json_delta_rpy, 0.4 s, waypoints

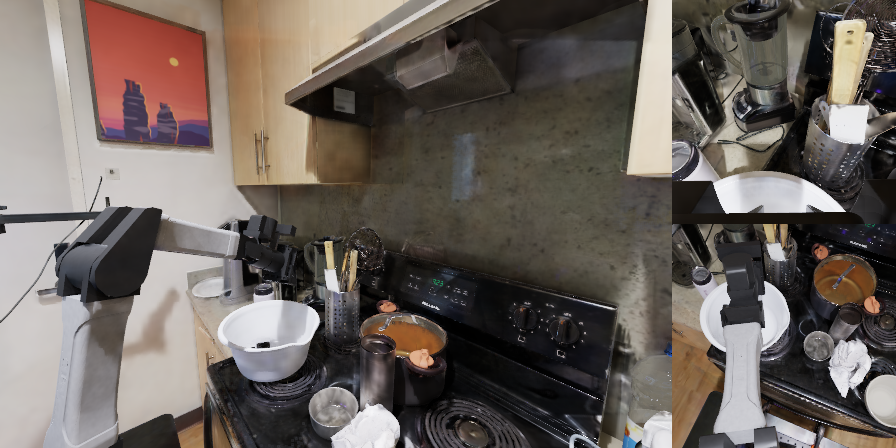R 492 184 248, 84 31 -45, 34 -94 -1, 36. Camera 29 -444 530, 72 68 -14, 68 -73 -1

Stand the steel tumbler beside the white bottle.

{"arm": {"position": {"x": -24.8, "y": -166.2, "z": -9.7}, "rotation": {"roll": -3.4, "pitch": 10.6, "yaw": -15.3}}}
